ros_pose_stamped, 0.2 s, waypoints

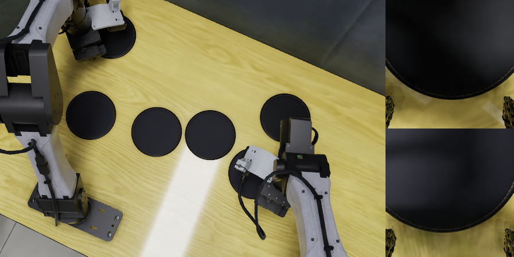R 228 -150 21, 2 0 -100, 100 -6 2, 94. L 358 372 22, 1 0 -100, -71 -70 -1, 94. Camera 62 -20 1059, 19 8 -98, 40 -92 0
right_pose: {position: {x: 0.2276, y: -0.1504, z: 0.0205}, orientation: {x: 0.730, y: 0.684, z: 0.006, w: 0.007}}
right_gripper: {position: 0.0940}
left_pose: {position: {x: 0.3578, y: 0.3718, z: 0.0217}, orientation: {x: -0.922, y: 0.387, z: -0.006, w: 0.003}}
left_gripper: {position: 0.0940}

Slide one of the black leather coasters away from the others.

right_pose: {position: {x: 0.2235, y: -0.1515, z: 0.0146}, orientation: {x: 0.728, y: 0.685, z: 0.003, w: 0.006}}
left_pose: {position: {x: 0.3550, y: 0.3687, z: 0.0145}, orientation: {x: -0.926, y: 0.379, z: 0.001, w: -0.003}}
